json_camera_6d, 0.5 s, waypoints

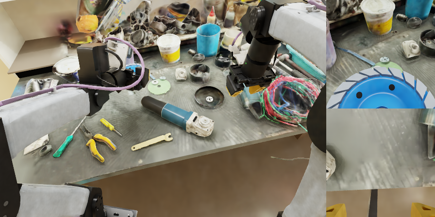R 239 -52 577, 5 56 83, 98 -17 6, 45. L -100 -123 618, 34 -41 85, 94 21 -27, 80. Camera 588, -7 -66 -75
{"right": {"position": [0.239, -0.052, 0.577], "rotation": [-0.171, -0.814, 0.555, 0.984, -0.169, 0.055], "gripper": 0.045}, "left": {"position": [-0.100, -0.123, 0.618], "rotation": [0.063, -0.889, -0.453, 0.939, 0.207, -0.274], "gripper": 0.080}}

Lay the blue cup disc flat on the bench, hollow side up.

{"right": {"position": [0.239, -0.051, 0.576], "rotation": [-0.172, -0.814, 0.555, 0.984, -0.170, 0.055], "gripper": 0.045}, "left": {"position": [-0.154, -0.148, 0.639], "rotation": [0.094, -0.886, -0.454, 0.911, 0.260, -0.319], "gripper": 0.040}}
